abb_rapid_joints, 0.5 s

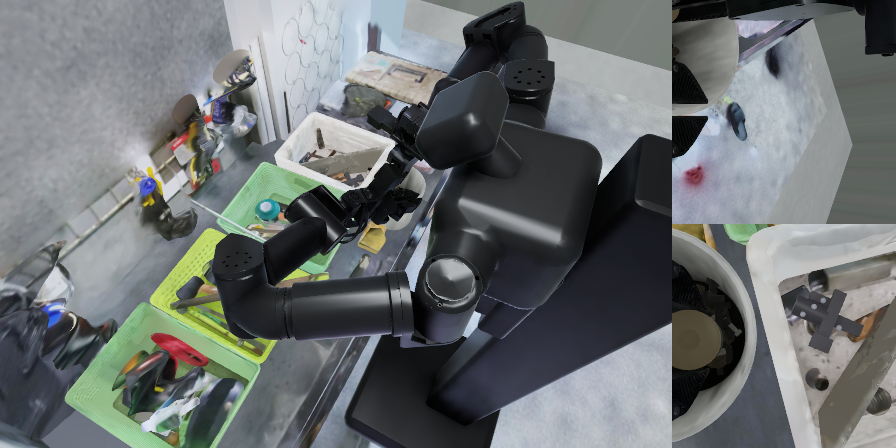R joints -82 -79 103 -160 -146 -8 -84, 228 -195 125, 14 -4 -99, -26 -97 1, 43. L joints 90 149 62 -124 52 1 -20, 150 -154 152, -44 -77 -46, -83 55 -11, 9. Camera 28 504 998, 26 -48 -83, -88 -48 0
T_ROB_R: MoveAbsJ [-82.1,-78.7,102.5,-159.7,-146.1,-8.2,-84.0], vmax, fine, tool0;
T_ROB_R: g_MoveTo 42.6;
T_ROB_L: MoveAbsJ [89.5,148.6,61.6,-124.4,51.5,0.9,-20.1], vmax, fine, tool0;
T_ROB_L: g_MoveTo 9.4;

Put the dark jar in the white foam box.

T_ROB_R: MoveAbsJ [-93.0,-80.5,90.9,-162.1,-167.9,-6.1,-89.0], vmax, fine, tool0;
T_ROB_R: g_MoveTo 0.0;
T_ROB_L: g_MoveTo 0.0;
